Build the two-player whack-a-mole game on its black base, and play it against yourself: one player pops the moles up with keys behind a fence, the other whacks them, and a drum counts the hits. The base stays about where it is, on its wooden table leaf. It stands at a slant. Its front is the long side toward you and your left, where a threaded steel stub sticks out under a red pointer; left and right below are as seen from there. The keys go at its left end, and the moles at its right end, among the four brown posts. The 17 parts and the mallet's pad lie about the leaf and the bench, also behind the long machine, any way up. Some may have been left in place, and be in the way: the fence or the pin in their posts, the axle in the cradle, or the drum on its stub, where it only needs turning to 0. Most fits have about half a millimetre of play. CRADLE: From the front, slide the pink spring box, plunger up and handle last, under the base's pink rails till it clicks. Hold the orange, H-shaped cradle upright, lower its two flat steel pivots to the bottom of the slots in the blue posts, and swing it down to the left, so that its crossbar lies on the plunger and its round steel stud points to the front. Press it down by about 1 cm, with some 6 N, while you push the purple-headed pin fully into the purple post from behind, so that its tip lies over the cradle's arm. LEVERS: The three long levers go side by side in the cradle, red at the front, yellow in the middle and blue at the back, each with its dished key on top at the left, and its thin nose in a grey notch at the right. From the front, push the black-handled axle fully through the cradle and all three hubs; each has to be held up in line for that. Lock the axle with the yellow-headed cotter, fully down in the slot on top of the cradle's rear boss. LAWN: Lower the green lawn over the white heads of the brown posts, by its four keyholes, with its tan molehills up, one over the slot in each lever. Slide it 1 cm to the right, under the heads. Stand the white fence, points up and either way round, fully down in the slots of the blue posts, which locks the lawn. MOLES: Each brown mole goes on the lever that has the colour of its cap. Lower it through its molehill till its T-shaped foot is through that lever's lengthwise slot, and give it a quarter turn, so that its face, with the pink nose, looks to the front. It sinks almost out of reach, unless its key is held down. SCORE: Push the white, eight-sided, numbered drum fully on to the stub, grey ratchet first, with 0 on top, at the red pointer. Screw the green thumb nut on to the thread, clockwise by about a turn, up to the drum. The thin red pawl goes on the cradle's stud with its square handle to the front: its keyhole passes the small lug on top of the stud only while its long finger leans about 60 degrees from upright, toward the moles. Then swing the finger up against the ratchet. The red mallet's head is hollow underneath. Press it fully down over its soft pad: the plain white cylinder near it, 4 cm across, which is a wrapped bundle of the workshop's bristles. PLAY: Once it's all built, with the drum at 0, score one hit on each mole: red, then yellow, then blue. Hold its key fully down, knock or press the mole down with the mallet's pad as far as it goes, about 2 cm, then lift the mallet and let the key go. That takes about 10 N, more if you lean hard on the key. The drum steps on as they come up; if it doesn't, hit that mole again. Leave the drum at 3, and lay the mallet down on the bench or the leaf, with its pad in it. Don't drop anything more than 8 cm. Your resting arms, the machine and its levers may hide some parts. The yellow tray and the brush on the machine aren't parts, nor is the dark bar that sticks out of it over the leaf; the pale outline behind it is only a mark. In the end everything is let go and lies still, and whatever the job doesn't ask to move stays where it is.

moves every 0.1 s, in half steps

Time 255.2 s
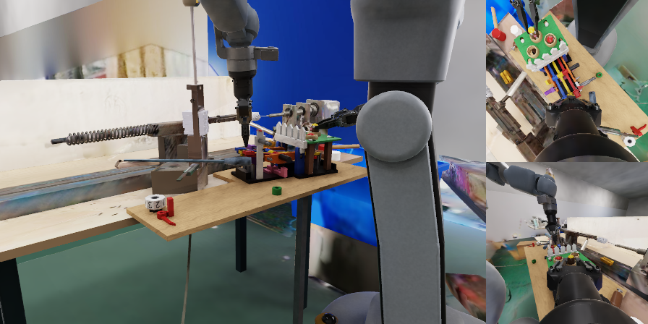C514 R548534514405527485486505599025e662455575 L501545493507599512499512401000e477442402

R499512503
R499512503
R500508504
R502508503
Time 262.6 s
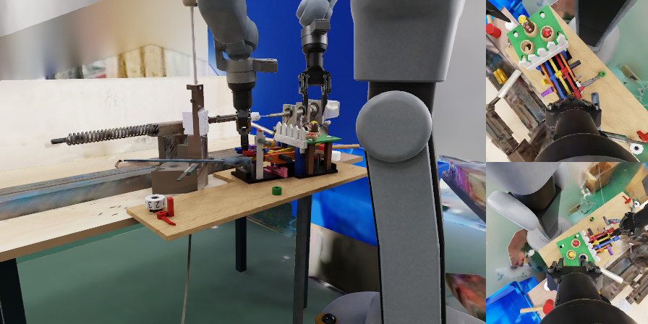C514 R553527519505596473400504495044e586383580 L500552494507599513499513401000e477445403

R495500496502492496500 L501502497
R501500495 L501504497
R503500494 L501504497
R503500494 L501502497
R503500494 L501502497
R503498494 L501504497
R503498494 L501504497
R504500495 L500502496
R502500496 L501502497
R501498495 L501504497
R504498495 L501504497
R504500495 L501502497
R502500496 L500502496
R502500496 L501504497
R503514489 L501504497
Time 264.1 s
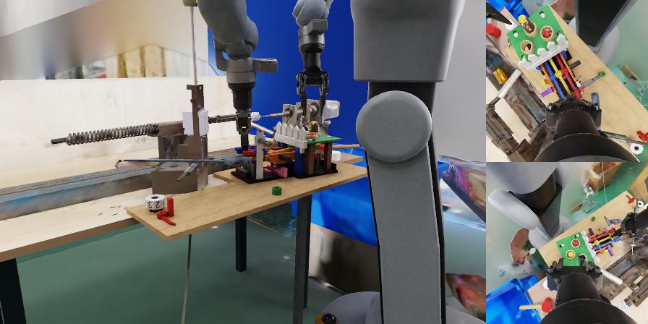C514 R552528519508597475400506493044e582383579 L500552494507599513499513401000e477445403

R502526483 L501502497
R502528483497496499500 L500502496
R499522487 L500504496
R498518489 L501504497
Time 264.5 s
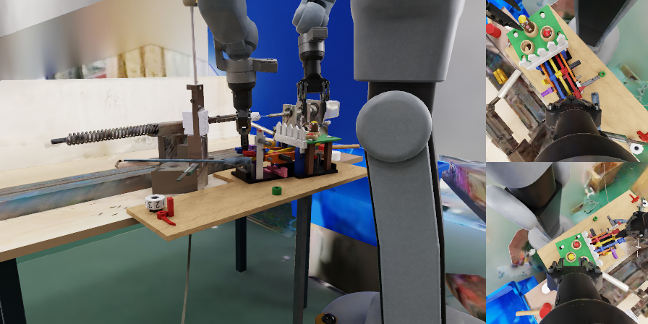C514 R553533517508596474401506492044e577387580 L500552494507599513499513401000e477445403

R498514489 L501502497
R499514491 L501502497
R500510493e497514506 L501504497
R500510493e497514506 L501504497
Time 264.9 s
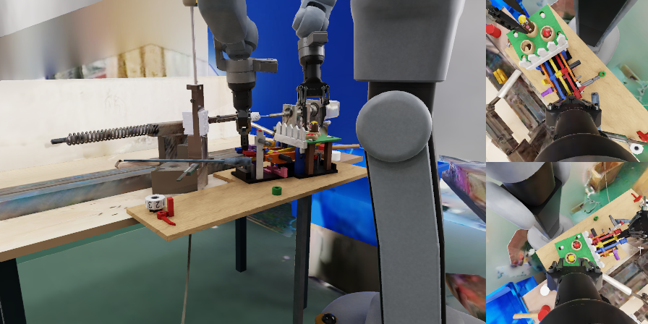C514 R553535516508596474401506492044e575390580 L500552494507599513499513401000e477445403

R500510493 L501502497
R500510493 L501502497
R499504494498498501460 L500504496
R500500496498498501460 L501504497
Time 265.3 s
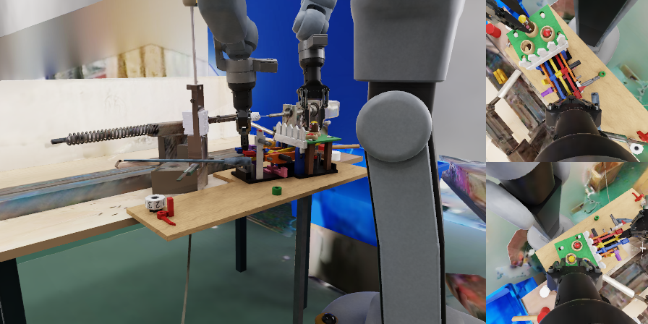C514 R553537516508596474401506492030e574392581 L500552494507599513499513401000e477445403

R498498497498500501466 L501502497
R500498496498500501476 L500502496
R501500497498498501476 L500504496
R501500497498498501476 L501504497
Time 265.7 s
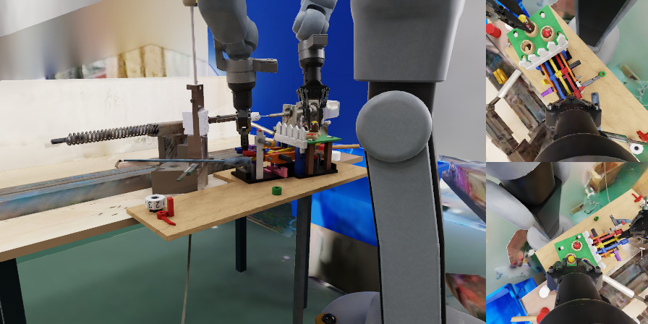C514 R552537516508596473401506491026e574392581 L500552494507599513499513401000e477445403

L501502497
L500502496
L501504497
L501504497
L500502496
L500502496
L501504497
L501504497
L500502496
L500502496
L501504497
L501504497
L500502496
R502498499502490499490 L500502496
R504496500504480500490 L501504497
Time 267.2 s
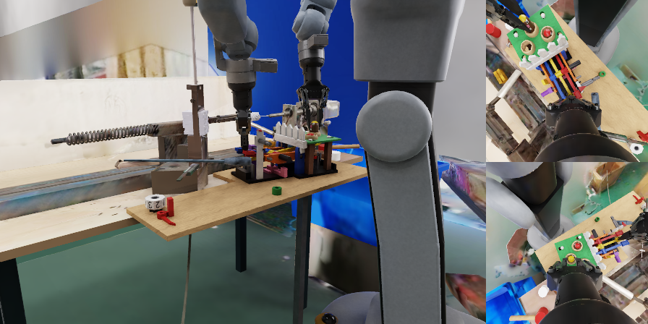C514 R553537516508596473401505489026e574392581 L500552494507599513499513401000e477445403

R503496501503470501490 L501504497
R502498499500464500490 L500502496
R502500499502464499490 L500502496
R502500499502464499490 L501504497
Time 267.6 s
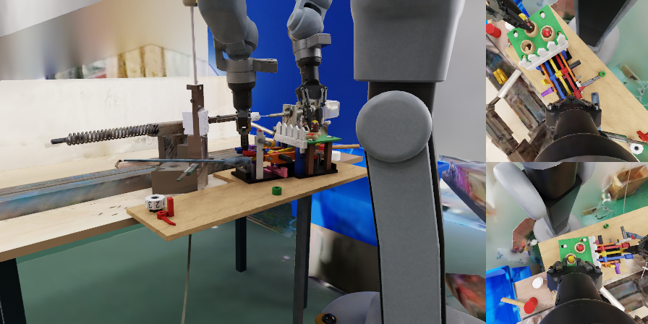C514 R553537517514596478407505463026e568389576 L500552494507599513499513401000e477445403

R502500499500462500490e478500485 L501504497
R502500499499462498490e479502487 L500502496
R502500499501464497490 L500502496
R502500499502464499490 L501504497
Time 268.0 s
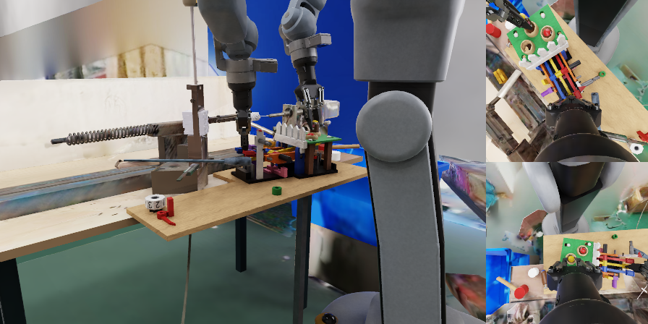C514 R553537518520596482421505439026e564389572 L500552494507599513499513401000e477445403

R502500499500462500490 L501504497
R502500499500462500490 L500502496
R502500499502464499490 L500502496
R502500499502464499490 L501504497
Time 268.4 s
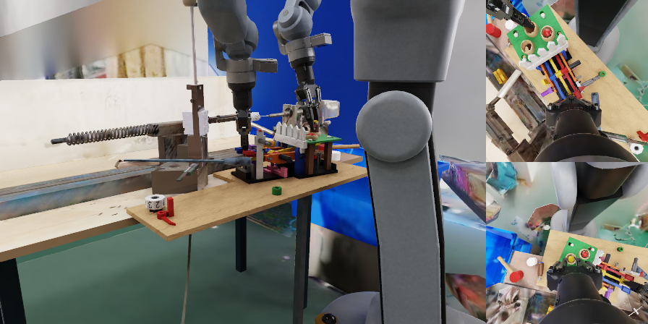C514 R553536520523597489440505420026e559388568 L500552494507599513499513401000e477445403

R502502499501462497490e486512496 L501504497
R502502499499462498490e489518502 L500502496
R502502499500464500490 L500502496
R502500499500464500490 L501504497
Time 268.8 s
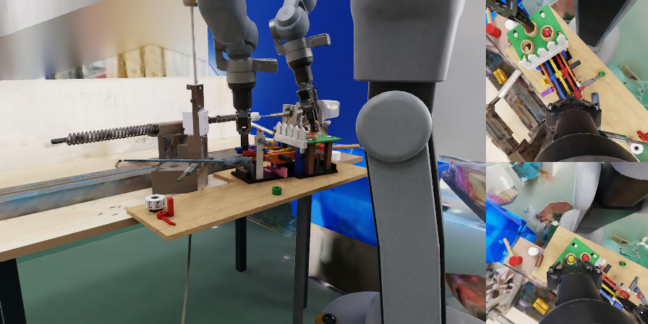C514 R553537521526597495463505407026e556390567 L500552494507599513499513401000e477445403

R502500499502462499490 L501504497
R502500499502464499490e491520505 L500502496
R502500499500462500490e495526512 L500502496
R502502499499464498490 L501504497
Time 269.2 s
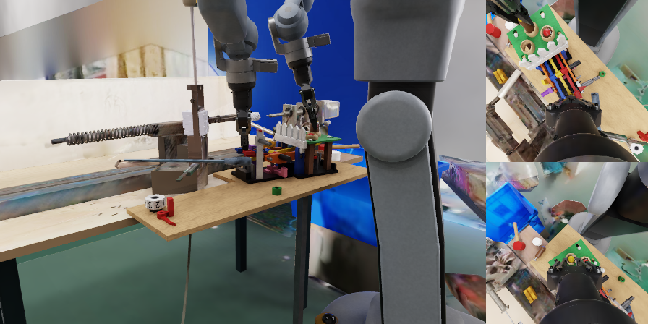C514 R552536522526597503490506401026e554392567 L500552494507599513499513401000e477445403

R502500499499464498490 L501504497
R502500499500464500490 L500502496
R502502499500478500490e495514503 L500502496
R503502498502494499490e500514507 L501504497
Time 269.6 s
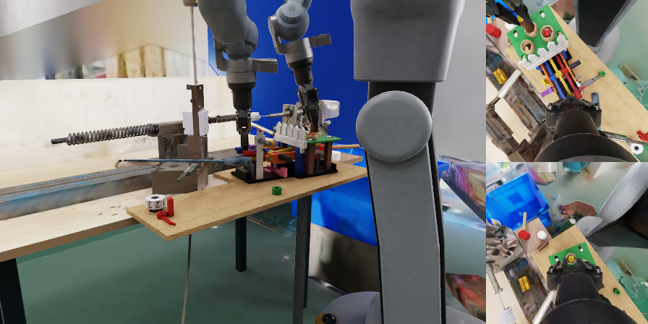C514 R551537523525597508510506401026e552393566 L500552494507599513499513401000e477445403

R502500499 L501504497
L500502496
L500502496
L501504497
L501504497
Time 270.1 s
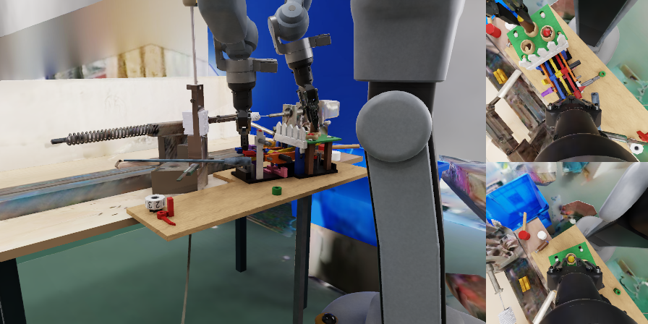C514 R551536523525596508509506401026e552394566 L500552494507599513499513401000e477445403

L500502496
L500502496
L501504497
L501504497
L500502496
L500502496
R502500499500500500514 L501504497
R502500499500500500514 L501504497
R500502500500500500512 L500502496
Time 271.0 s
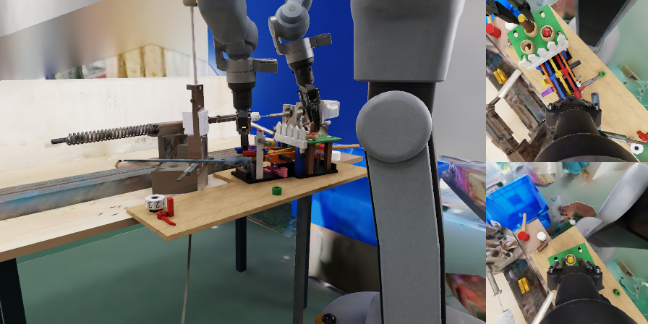C514 R552536523526596508509506401036e552394566 L500552494507599513499513401000e477445403

R494502501501500502505 L500502496
R494500501 L500504496
R492500502 L501504497
R492500502 L501502497
R492500502 L502488496
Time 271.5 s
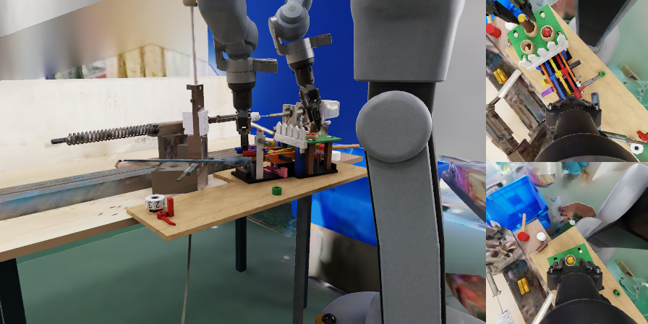C514 R552537522526596508509506401038e552394566 L500552494507599512499512401000e477445403

R492500502 L502472496
R488486503 L502462499
R483472503 L498460501
R482462501e523478507 L499476498
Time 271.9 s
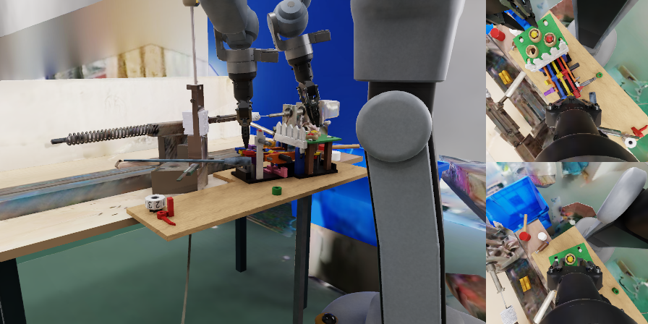C514 R551533523526596508509506401038e554392566 L501546494508599512499512401000e477443402

R485462502e523480507 L497490499
R490470503492514502500
R497476506486528504500
R502484511483534503500
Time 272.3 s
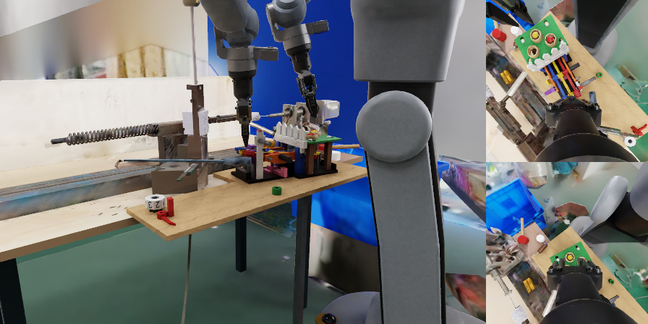C514 R551528523525597499497499400038e564390573 L501545494507599512499512401000e477442402

R504488507483534503500
R505492509483534503500
R505494509481534504500
R505496509481536504500
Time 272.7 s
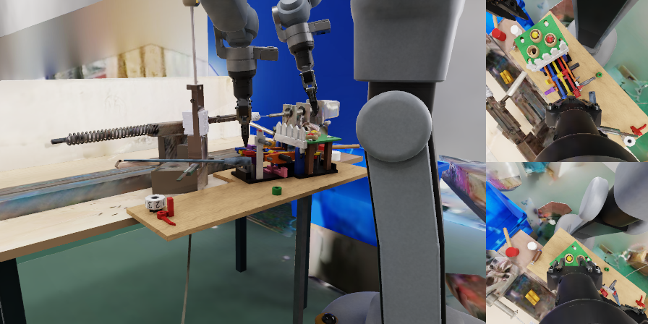C514 R553527523521596480473486405038e579392583 L500545493507599512499512401000e477442401

R505498509483536503500e574508531
R507500508483534503500e572510528
R506500510483534503500
R506502510483534503506
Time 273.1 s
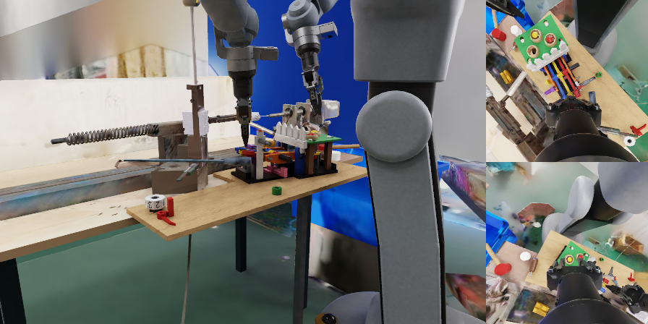C514 R556527524513592464451474417039e595396589 L500545493507599512499512401000e477442401

R505502509484534505506
R507502508482536506505
R507504508481536504500
R505506509483534503500
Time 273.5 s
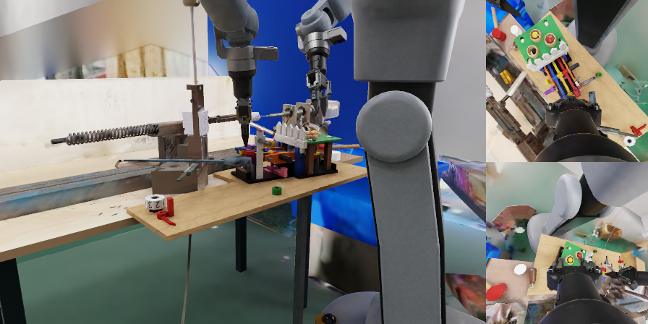C514 R558528523500587450433463436044e615404593 L500545493507599512499512401000e477442401

R503504510484534505500
R504506511484536505500
R505506509482536506500
R505506509482534506500
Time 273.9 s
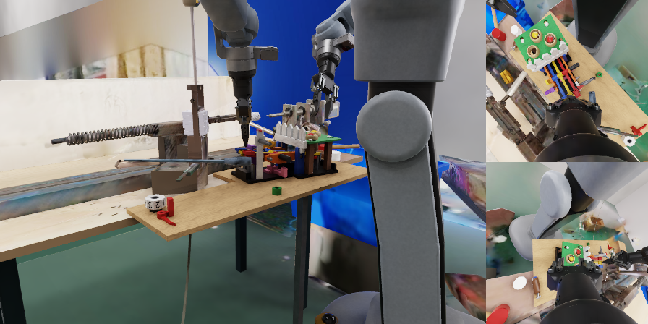C514 R560529524484580442421454459045e635414592 L500545493507599512499512401000e477442401

R505506509484534505500e567518480
R501506509485534506500e504456491
R507508517489532504500 Le497492506
R511510510493520500500 Le497492506
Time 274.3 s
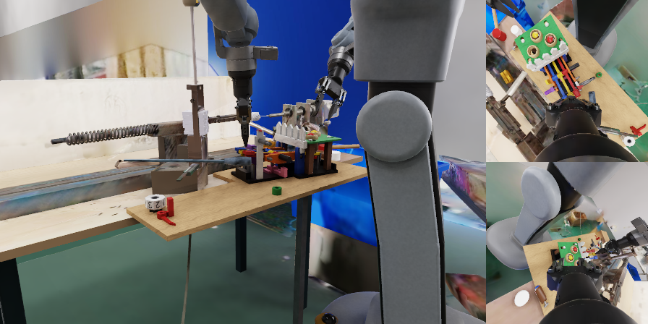C514 R561530523468572438416449484045e641411590 L500545493507599512499512401000e477441401

R511510510491518501500
R504506511489526504500
R510512513493520500500
R505506509497508499500
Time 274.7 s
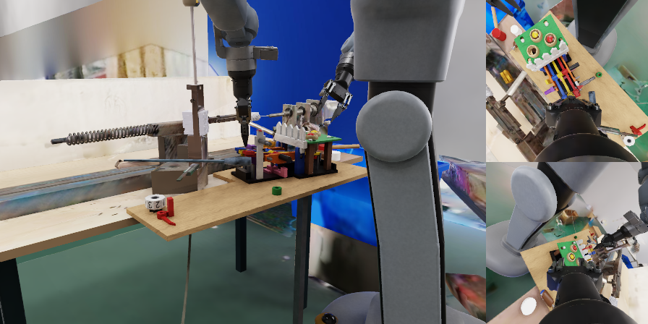C514 R562531523459567438415447498045e640409589 L500545493507599512499512401000e477441402

R498502508
R500502504
R500502504
R500502504
R499502505
R499502505
R499502505
R498502504
R498502504
R499500503
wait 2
R501504506495514503500
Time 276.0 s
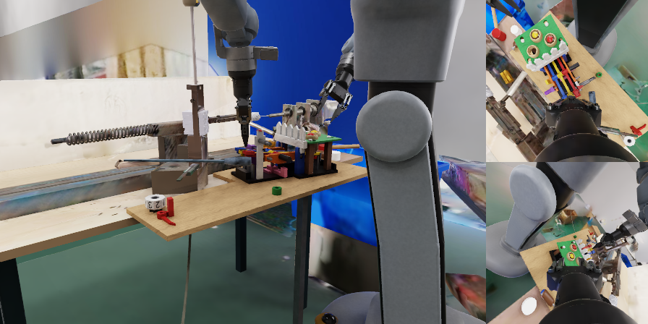C514 R561531524457566439416446502045e640409589 L500545493507599512499512401000e477441402

R506508510489528504500
R516516512485534502500
R515516510485534502500
R514516508484534500500
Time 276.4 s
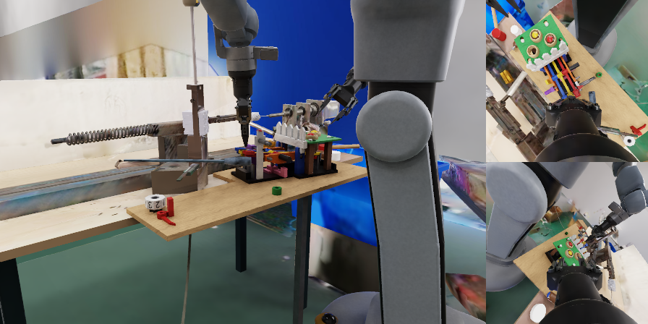C514 R562533525441558444421445527045e640411590 L500545493507599512499512401000e477441402

R514516508484534500500
R512516509485534502500
R514516508485536502500
R514518508485536502500
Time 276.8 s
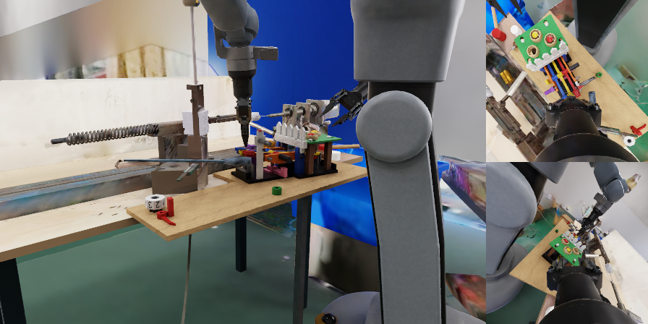C514 R562535526427551455432448551045e643417590 L500545493507599512499512401000e477441402

R516518507483534503500
R515518510483534503500
R515520510484534500500
R512518509484536500500
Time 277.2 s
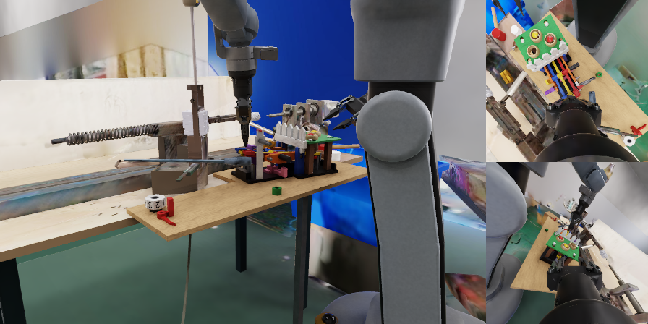C514 R563537527416545469449454572045e647426589 L500545493507599512499512401000e477441402

R512518509485536502500
R514520508485534502500
R514520508484534500500
R514520508484534500500
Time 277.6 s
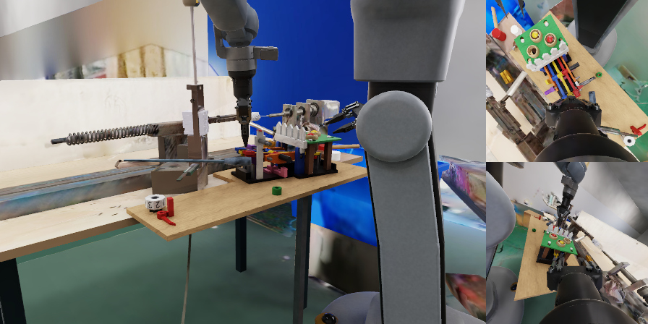C514 R564540529410541487470462588045e653436586 L500545493507599512499512401000e477441402

R514518508485536502500
R514520508485536502500
R513522506484534500500
R512522509484534500500
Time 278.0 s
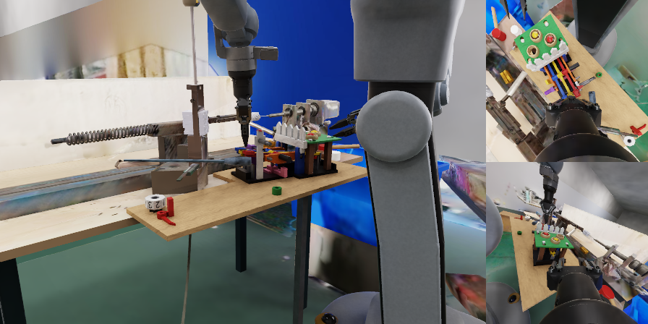C514 R565543532408539506494472596045e659446580 L500545493507599512499512401000e477441402

R511520510484534500500
R512522509482534501500
R512522509482536501500e537544456
R512524512484536500500e536544451
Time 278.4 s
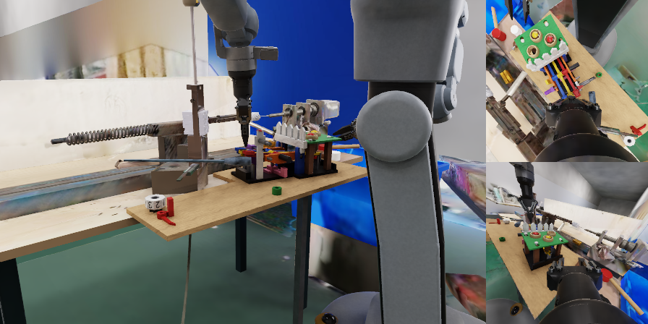C514 R566547534412541524519484597045e665456573 L500545493507599512499512401000e477441402

R510522513484536500500
R508524514484534500500
R506524515485534502500
R505522516487532501500
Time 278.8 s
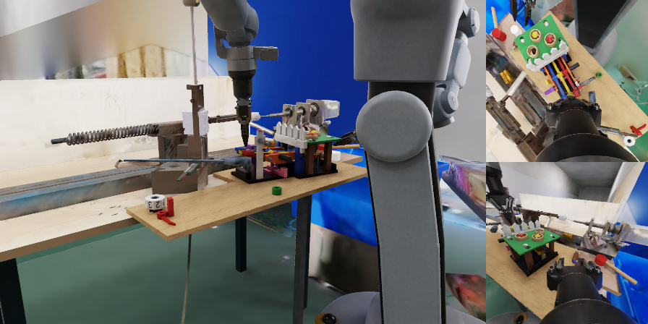C514 R567551538420545540542495591045e669463564 L500545493507599512499512401000e477441402

R503520512487528501500
R500514512489522502500e519522461
R499512510494516501500e520516463
R501514506493514500500
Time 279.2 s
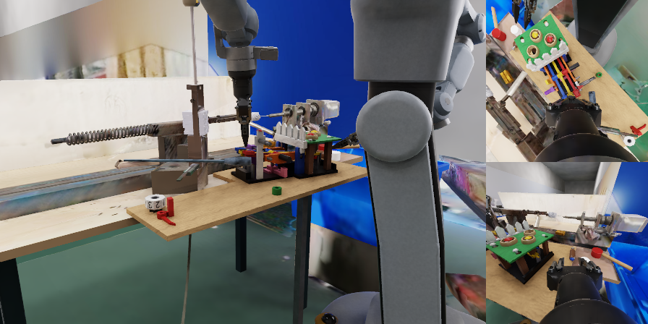C514 R567554541426547548555502583045e672468558 L500545493507599512499512401000e477441402

R501514506493512500500
R499512505494512501500
R498510508496514500500e511516471
R500506507497508499500e513508474
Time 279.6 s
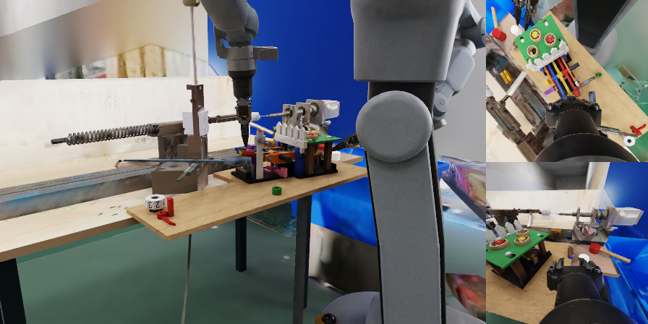C514 R566556542430549552562505578045e673471554 L500545493507599512499512401000e477441402

hold
hold
hold
hold
R488510507
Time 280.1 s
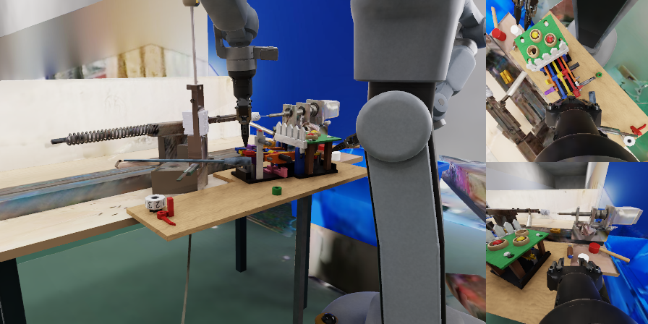C514 R566557542431550552562505578045e674471553 L500545493507599512499512401000e477441402

R479516515
R475516521
R480514517501502502500
R485512514e500512488
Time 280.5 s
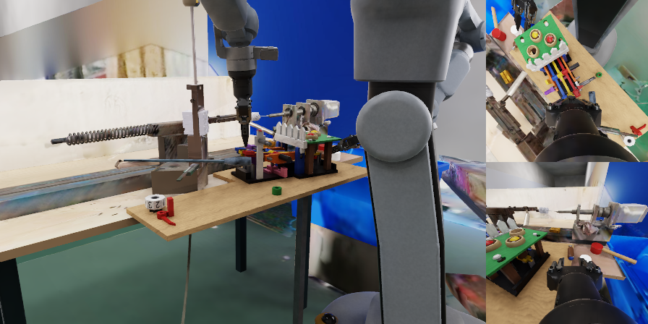C514 R562560545431550552563506578045e672473552 L500545493507599512499512401000e477441402

R487510510
R493508511
R495506507
R491506508
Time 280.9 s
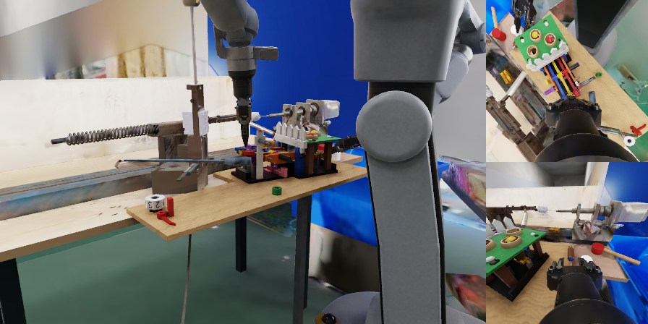C514 R561561547431550552563506577045e672475551 L500545493507599512499512401000e477441402

R491508508
R491506508
R496504505500500500460
R498502504500500500460
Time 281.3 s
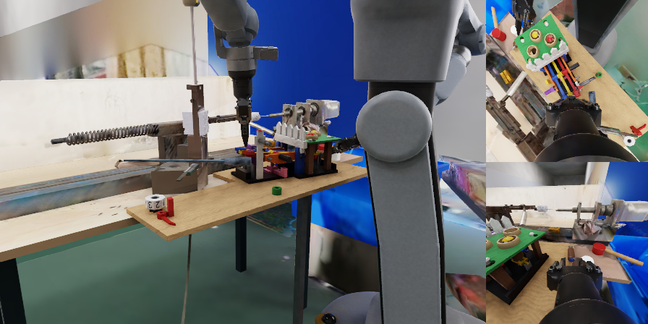C514 R560562548431550552563506578030e671475551 L500545493507599512499512401000e477441402

R499500503500500500466
R499500503500500500477
R499500503500500500477
R499500503500500500477
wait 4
R500478500 L495498512
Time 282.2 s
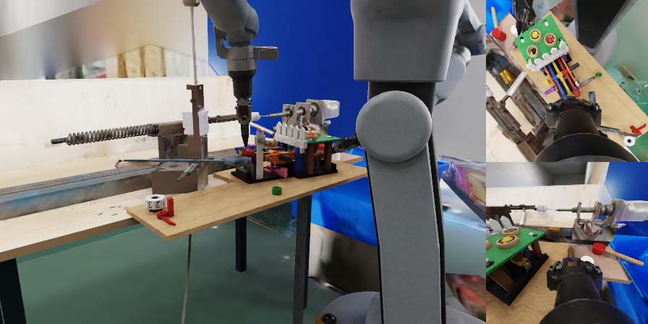C514 R559561548431550552563506578025e672475552 L501545494508599512499512401000e476441402

R500456500 L490498522
R498434497511494503490 L482498529
R496424493524488505490 L479496528
R502456492515492503490 L485496518
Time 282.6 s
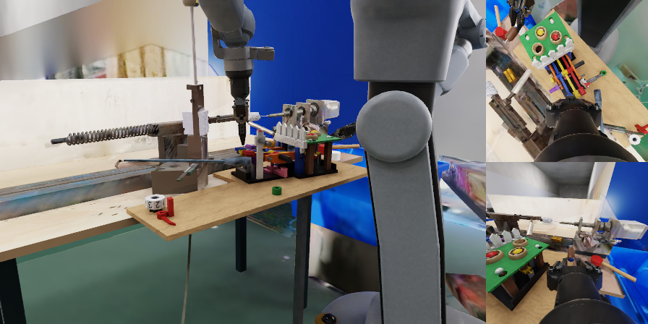C514 R559550548427543553559499581025e673470554 L498545498508599512499512401000e476441406

R503462489517488502490e516484491 L492498507
R499444491528482504490e520478491
R499444491532482502490
R499452494532484502490
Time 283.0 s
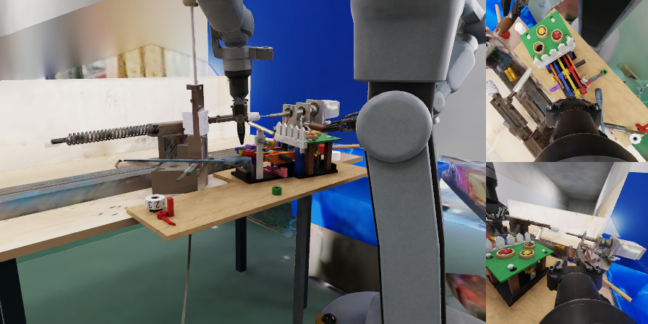C514 R559541545421533552550486585025e675467554 L498545499507599512499512401000e476441407

R496456493532482502490
R498462492532480500490
R498464492532480500490e512480497
R498468492531482501490e516480491
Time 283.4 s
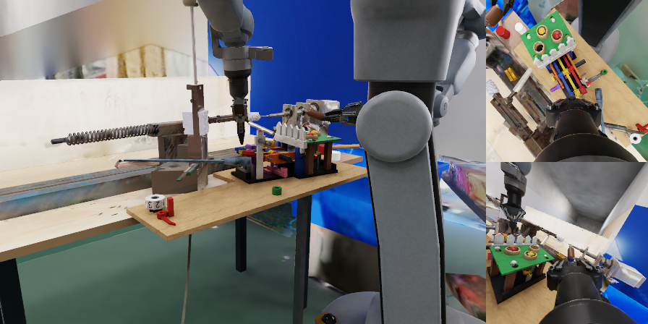C514 R557531543412518545537464586025e676463556 L498545499507599512499512401000e476441407

R499472494531482501490
R496472493532480500490
R495472496534480499490
R494472494533482501490e504480507
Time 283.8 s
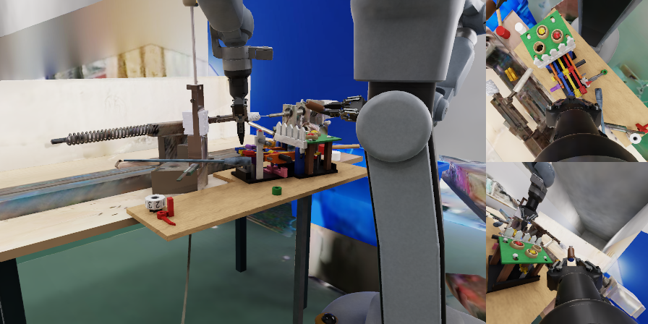C514 R556526541407508535525445580025e676460559 L498545499507599512499512401000e476441407

R494474494532480502490e505480504
R497480495532480500490
R497480495532480500490
R494478494532480500490
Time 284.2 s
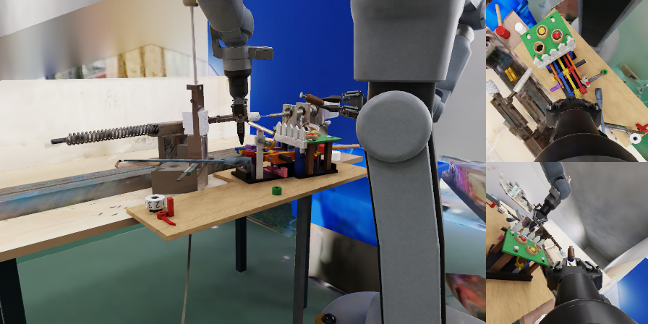C514 R556523539402501521514428568025e675455562 L498545499507599512499512401000e476441407

R494478494532480500490
R494478494532480502490e494476517
R494480494532480502490e495476515
R495484496532480500490
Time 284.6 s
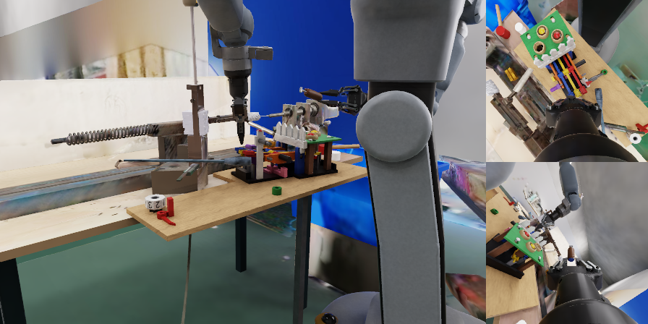C514 R555519538400496509508416553025e673451566 L498545499507599512499512401000e476441407

R494484494532478502490 Le498492508
R493484492532478502490 Le498492508
R494486497532478502490
R494484494533478504490
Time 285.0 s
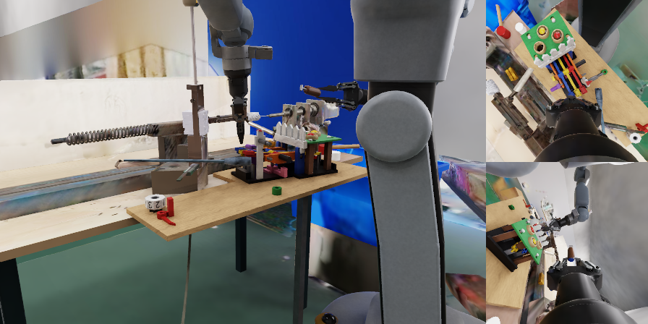C514 R554517538401495489501405530025e666444575 L498545499507599512499512401000e476440407

R494486494531478505490e479470524
R494484494530478503490e476468526
R495488496532478502490
R496490493531478505490
